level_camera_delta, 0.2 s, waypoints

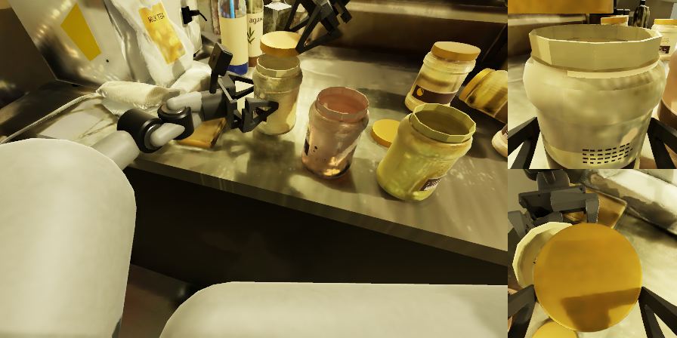R 81 185 528, -67 73 -12, -18 -1 98, 87. L 20 281 475, 93 4 37, 37 0 -93, 89. Base. Camera 377, 0 73 68, 100 0 0

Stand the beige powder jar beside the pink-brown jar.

R496504502500504500481 L487503483499501500479 B500500500
